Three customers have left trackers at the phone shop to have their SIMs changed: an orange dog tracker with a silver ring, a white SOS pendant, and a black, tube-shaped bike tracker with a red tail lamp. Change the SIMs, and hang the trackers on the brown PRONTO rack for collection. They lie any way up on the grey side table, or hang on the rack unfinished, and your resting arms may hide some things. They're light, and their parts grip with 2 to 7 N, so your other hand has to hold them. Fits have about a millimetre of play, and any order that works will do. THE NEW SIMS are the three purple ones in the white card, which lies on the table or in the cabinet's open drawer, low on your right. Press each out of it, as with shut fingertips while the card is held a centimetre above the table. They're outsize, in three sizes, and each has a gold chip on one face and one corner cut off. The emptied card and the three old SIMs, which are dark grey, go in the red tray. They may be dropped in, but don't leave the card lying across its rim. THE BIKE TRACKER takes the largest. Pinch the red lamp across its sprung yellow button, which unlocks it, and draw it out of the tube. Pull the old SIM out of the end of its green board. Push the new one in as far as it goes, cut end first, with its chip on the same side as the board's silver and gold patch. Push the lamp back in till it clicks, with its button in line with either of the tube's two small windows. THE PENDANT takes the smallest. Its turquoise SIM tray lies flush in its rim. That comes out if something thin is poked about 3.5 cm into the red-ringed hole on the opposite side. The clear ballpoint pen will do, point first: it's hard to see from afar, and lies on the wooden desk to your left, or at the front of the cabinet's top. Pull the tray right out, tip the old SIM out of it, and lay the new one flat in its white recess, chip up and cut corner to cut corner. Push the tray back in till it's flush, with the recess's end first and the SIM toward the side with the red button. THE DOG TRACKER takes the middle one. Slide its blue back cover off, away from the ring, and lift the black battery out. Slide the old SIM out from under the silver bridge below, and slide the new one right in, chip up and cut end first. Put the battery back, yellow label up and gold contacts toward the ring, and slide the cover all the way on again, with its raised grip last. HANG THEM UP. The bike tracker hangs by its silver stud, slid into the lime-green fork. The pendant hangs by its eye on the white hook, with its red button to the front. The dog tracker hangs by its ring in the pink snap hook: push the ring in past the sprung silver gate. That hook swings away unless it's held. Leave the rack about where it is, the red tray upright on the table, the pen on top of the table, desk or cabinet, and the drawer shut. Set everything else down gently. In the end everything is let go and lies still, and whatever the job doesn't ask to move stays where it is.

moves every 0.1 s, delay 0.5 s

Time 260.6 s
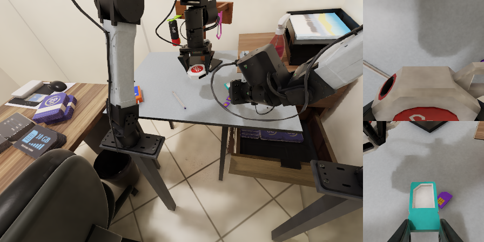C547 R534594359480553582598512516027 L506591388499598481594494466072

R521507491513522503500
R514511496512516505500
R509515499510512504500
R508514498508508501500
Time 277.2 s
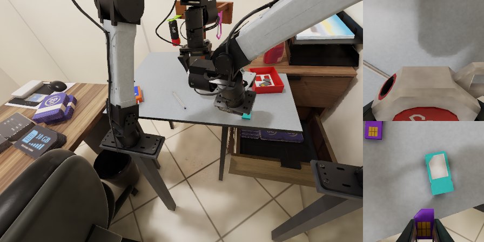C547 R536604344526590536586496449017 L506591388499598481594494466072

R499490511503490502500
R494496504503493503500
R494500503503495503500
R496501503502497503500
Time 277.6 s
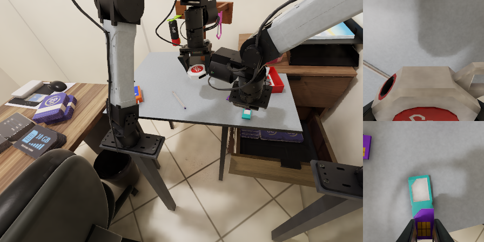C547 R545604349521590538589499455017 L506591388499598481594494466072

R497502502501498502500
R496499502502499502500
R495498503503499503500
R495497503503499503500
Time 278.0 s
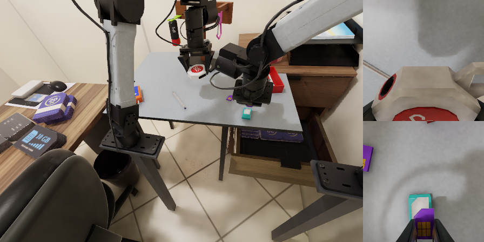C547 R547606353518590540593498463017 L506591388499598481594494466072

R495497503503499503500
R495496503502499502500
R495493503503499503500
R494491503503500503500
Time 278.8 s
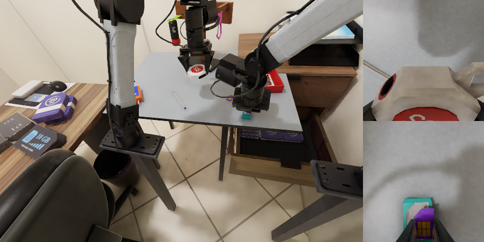C547 R548613353519591538593495464017 L506591388499598481594494466072

R494487504504500503500
R494488503503500503500
R495489503503500503500
R495492502502500502500
R496495501
R498498501
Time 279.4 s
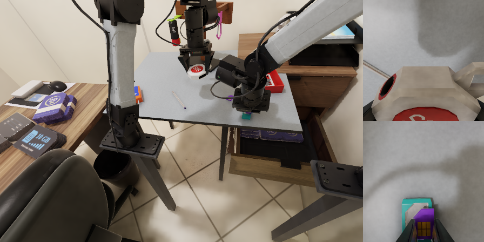C547 R548613353519591538593495465017 L506591388499598481594494466072

R498498502
R498498502
R498498502
R499498502
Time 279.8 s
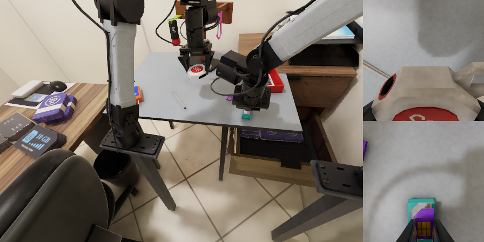C547 R547611354517590540593498464017 L506591388499598481594494466072

hold
hold
hold
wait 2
R500503500500499500500
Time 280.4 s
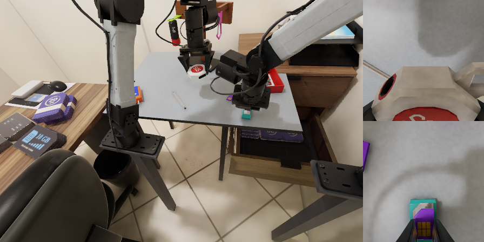C547 R547610354517590540593499464017 L506591388499598481594494466072

R500506500501498500500
R501509500
R503512498500497499500
R507513495498497497500
R509514492497497496500
R508513492497497496500
R508513492497498496500
R508512492497498496500
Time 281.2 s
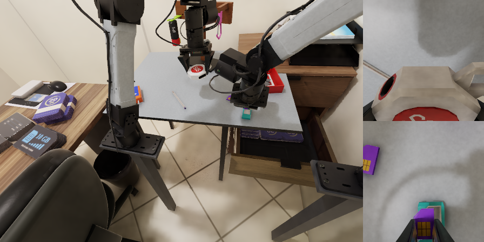C547 R545610356513589543593503464017 L506591388499598481594494466072

R508512493498498497500
R506510494498499497500
R504507496498499498500
R502505498
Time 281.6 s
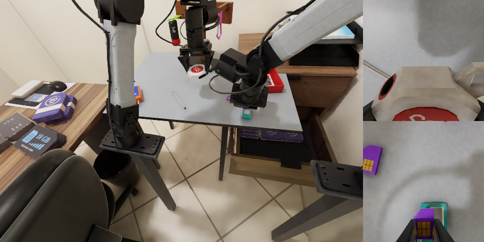C547 R545610356513589543594503466017 L506591388499598481594494466072

R502504498
R501503498
hold
hold
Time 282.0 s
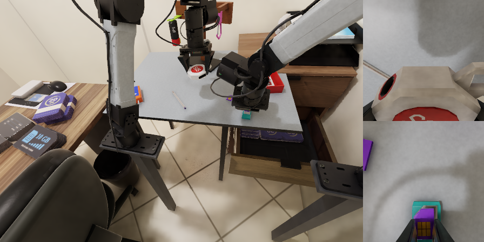C547 R546612355514590542594501467017 L506591388499598481594494466072

hold
R500503500
R500506500
R500505500
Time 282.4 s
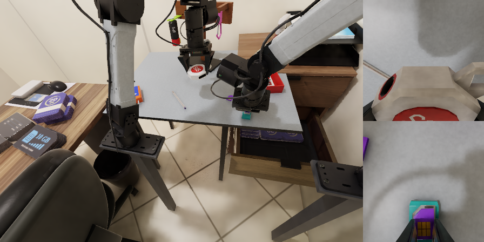C547 R547613354515590541594499467017 L506591388499598481594494466072

R500503500
hold
hold
R499501500500500500514
R499501500500500500507
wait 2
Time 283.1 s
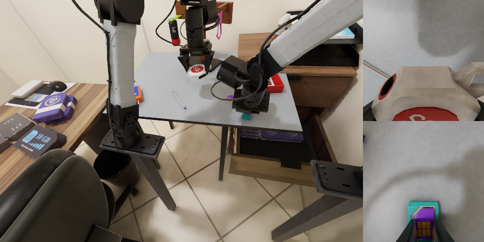C547 R547614354515590541594499467017 L506591388499598481594494466072

hold
hold
hold
R494481496502500501500
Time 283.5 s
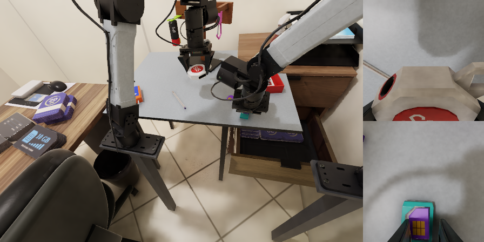C547 R547615354516590541594499467026 L506591388499598481594494466072

R487463491505499502500
R485457490508499502500
R480454495513500505500
R486471498517502501500
R493487498520503496500
R497494498523504494520
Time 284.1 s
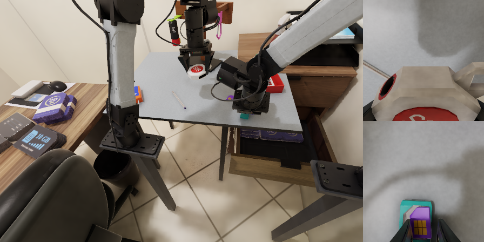C547 R548614351519591538595494468024 L506591388499598481594494466072

R502497496525504492520
R504497496526505492510
R504496496527505492500
R502495497526505494500
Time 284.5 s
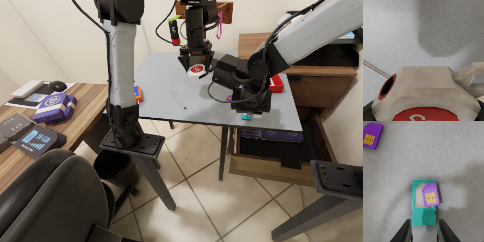C547 R543607348516587547596498471024 L506591388499598481594494466072

R500494497524504496500
R499493498522503498500
R500492500516503500500
R504492504511503500500
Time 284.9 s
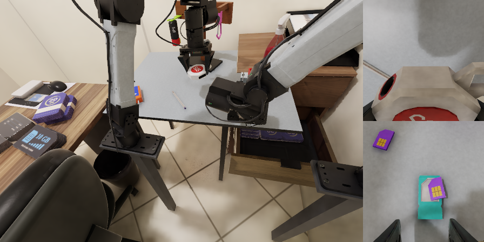C547 R541608345521573565596498471044 L506591388499598481594494466072

R506492506506503499500
R508494507504503498500
R509496507502503498500
R508496507502503498500
